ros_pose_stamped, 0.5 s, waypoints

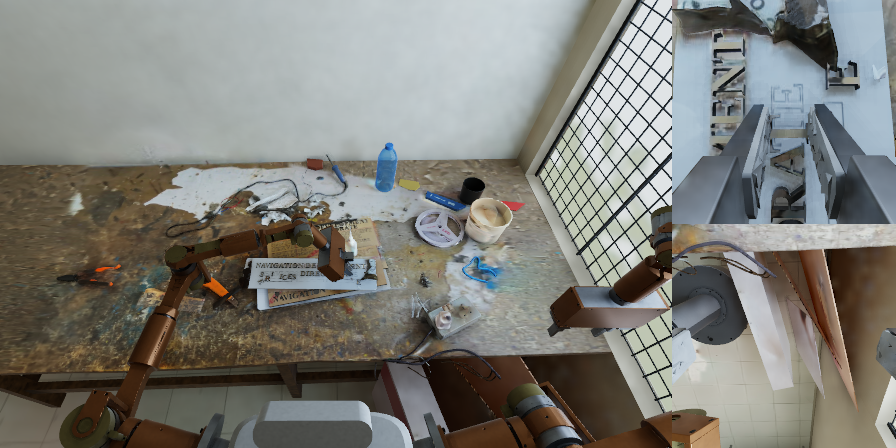R 196 -532 333, -1 2 -100, -1 -100 -2, 84. L 521 -66 50, -5 -51 -86, -100 4 4, 16. Camera -85 -40 1053, 63 1 -78, 0 -100 -2
right_pose: {position: {x: 0.1960, y: -0.5317, z: 0.3329}, orientation: {x: -1.000, y: 0.005, z: 0.007, w: 0.010}}
right_gripper: {position: 0.0836}
left_pose: {position: {x: 0.5211, y: -0.0662, z: 0.0499}, orientation: {x: 0.669, y: -0.693, z: 0.172, w: 0.205}}
left_gripper: {position: 0.0158}

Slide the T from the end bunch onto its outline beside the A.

right_pose: {position: {x: 0.1961, y: -0.5316, z: 0.3331}, orientation: {x: -1.000, y: 0.005, z: 0.007, w: 0.010}}
left_pose: {position: {x: 0.5223, y: -0.0666, z: 0.0470}, orientation: {x: 0.670, y: -0.692, z: 0.172, w: 0.205}}
left_gripper: {position: 0.0144}
